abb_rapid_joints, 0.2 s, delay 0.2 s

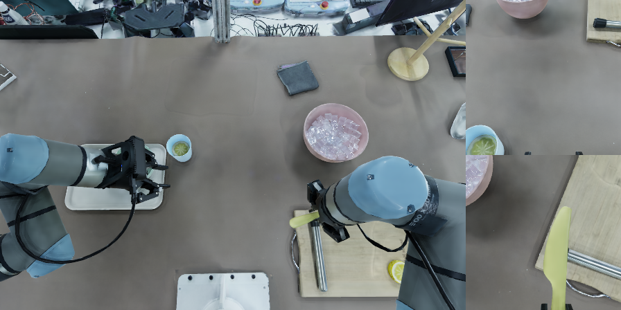R joints 22 -75 134 -108 105 143, 265 -232 204, 0 -1 -100, -93 -36 0, 19. L joints -31 -104 -113 -130 -113 -359, 366 138 194, 11 -53 -84, -99 -16 -3, 45. Camera 198 -31 823, 34 -1 -94, -2 -100 0
T_ROB_R: MoveAbsJ [22.3,-75.2,134.5,-107.6,104.8,143.1], vmax, fine, tool0;
T_ROB_R: g_MoveTo 18.9;
T_ROB_L: MoveAbsJ [-31.4,-104.4,-112.9,-130.0,-113.3,-359.4], vmax, fine, tool0;
T_ROB_L: g_MoveTo 45.1;

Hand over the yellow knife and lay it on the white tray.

T_ROB_R: MoveAbsJ [22.6,-62.1,121.0,-107.0,105.2,152.1], vmax, fine, tool0;
T_ROB_R: g_MoveTo 0.3;
T_ROB_L: g_MoveTo 44.9;
